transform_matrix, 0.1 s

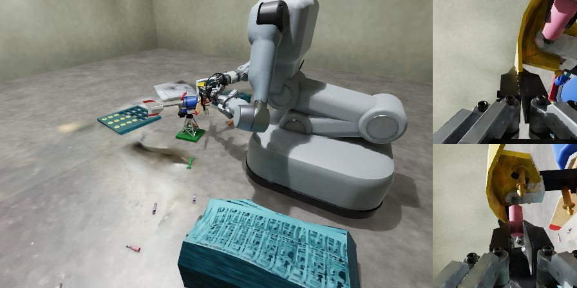R 400 -36 343, 37 92 -11, -17 -5 -98, 13. L 436 15 349, 95 -29 13, 0 -41 -91, 3. Camera -277 1069 770, 41 -73 -54, -87 -49 1
right matrix: 0.914 -0.173 0.368 0.400 -0.381 -0.047 0.923 -0.036 -0.143 -0.984 -0.109 0.343; gripper: 0.013
left matrix: -0.316 -0.005 0.949 0.436 -0.864 -0.412 -0.290 0.015 0.392 -0.911 0.127 0.349; gripper: 0.003

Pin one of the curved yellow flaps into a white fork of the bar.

right matrix: 0.912 -0.173 0.371 0.407 -0.384 -0.049 0.922 -0.033 -0.142 -0.984 -0.111 0.342; gripper: 0.000
left matrix: -0.316 -0.005 0.949 0.436 -0.864 -0.413 -0.289 0.015 0.393 -0.911 0.126 0.349; gripper: 0.000
